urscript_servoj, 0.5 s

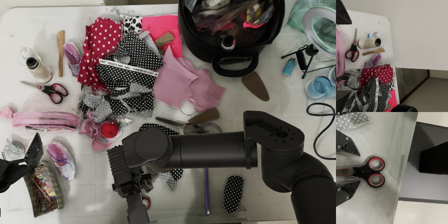R joints -52 -8 93 -86 30 -17 82, 193 97 24, -24 -4 -97, -16 99 0, 44. L joints 21 13 28 -155 -6 71 -48, 378 331 254, 80 -21 -56, -27 -96 -3, 108. Camera 224 0 1029, 18 -2 -98, -12 -99 0
servoj([-0.9088, -0.1479, 1.6294, -1.5031, 0.5254, -0.3010, 1.4354]) # right
rq_move(150) # right
servoj([0.3701, 0.2186, 0.4919, -2.6980, -0.1129, 1.2456, -0.8438]) # left
rq_move(0) # left

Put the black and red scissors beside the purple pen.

servoj([-0.9016, -0.1382, 1.6419, -1.4691, 0.5383, -0.3175, 1.4113]) # right
rq_move(147) # right
